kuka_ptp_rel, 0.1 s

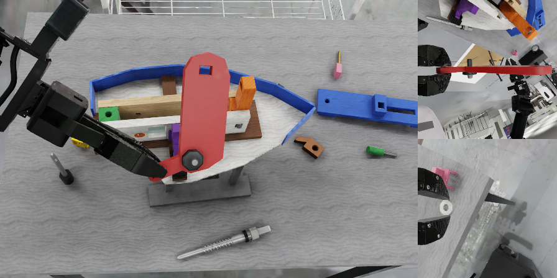R joints -47 -100 84 -97 121 -25 -27, 276 -585 57, 22 13 -97, -49 87 0, 27. L joints -81 46 -79 -94 102 66 -42, 354 13 316, -37 -82 -45, -62 -14 77, 9. Camera 153 3 867, 40 -10 -91, -6 -99 8

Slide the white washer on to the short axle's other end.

R: PTP_REL {A1 0.03, A2 0.03, A3 0.06, A4 0.01, A5 -0.01, A6 0.03, A7 -0.02}
R: GRIP(0.0)
L: GRIP(0.0)
